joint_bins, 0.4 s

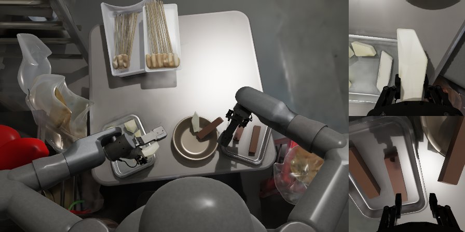R joints 80 37 -110 -82 -11 -8 62, 443 -198 111, 4 -1 -100, 54 84 1, 42. L joints -70 58 103 -117 -76 59 9, 308 172 122, 10 -17 -98, -86 -52 0, 30. Camera 78 29 1347, 30 1 -95, 0 -100 -1

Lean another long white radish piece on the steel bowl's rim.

123 136 114 124 92 119 103 160 116 61 125 165 2 152 232 84
